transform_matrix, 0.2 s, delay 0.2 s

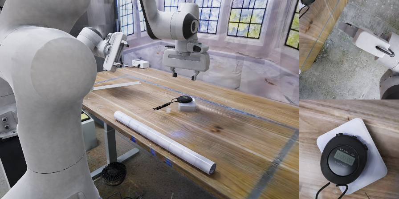R 604 -112 160, -1 -1 -100, 22 -98 1, 76. L 505 180 228, 0 -100 0, 47 0 88, 78. Camera -106 -632 418, 64 66 -39, 72 -69 0
right matrix: 0.975 0.220 -0.008 0.604 0.220 -0.975 -0.008 -0.112 -0.010 0.006 -1.000 0.160; gripper: 0.076
left matrix: 0.884 0.467 0.001 0.505 0.001 -0.001 -1.000 0.180 -0.467 0.884 -0.001 0.228; gripper: 0.078

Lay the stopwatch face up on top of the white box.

right matrix: 0.976 0.217 -0.005 0.604 0.217 -0.976 -0.005 -0.111 -0.006 0.004 -1.000 0.164; gripper: 0.078
left matrix: 0.885 0.466 0.001 0.505 0.001 -0.001 -1.000 0.180 -0.466 0.885 -0.002 0.228
